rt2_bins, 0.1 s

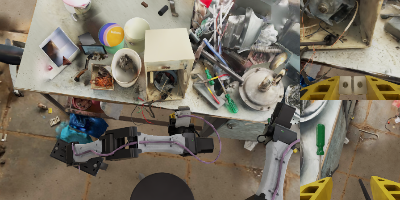R 367 -382 153, 25 -41 -88, -84 -55 2, 45. L 314 -10 68, 73 39 -57, 46 -89 -3, 27. Camera 29 -7 1267, 24 10 -97, 40 -92 0

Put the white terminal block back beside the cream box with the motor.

0 128 128 128 128 128 128 133 132 131 123 128 129 128 212
